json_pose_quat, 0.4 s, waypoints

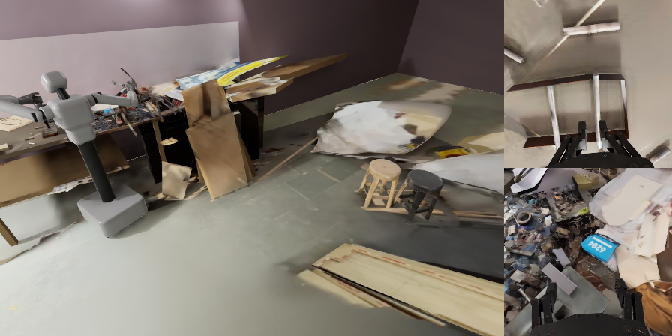R 359 -543 144, 72 40 -57, 48 -88 -1, 72. L 338 118 69, -1 1 -100, -93 36 1, 17. Camera -2399 723 1097, 49 -66 -57, -80 -60 0
{"right": {"position": [0.359, -0.543, 0.144], "rotation": [0.122, -0.858, -0.217, -0.450], "gripper": 0.072}, "left": {"position": [0.338, 0.118, 0.069], "rotation": [0.000, -0.567, 0.823, 0.006], "gripper": 0.017}}

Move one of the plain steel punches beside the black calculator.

{"left": {"position": [0.334, 0.132, 0.057], "rotation": [0.001, -0.568, 0.823, 0.005]}}
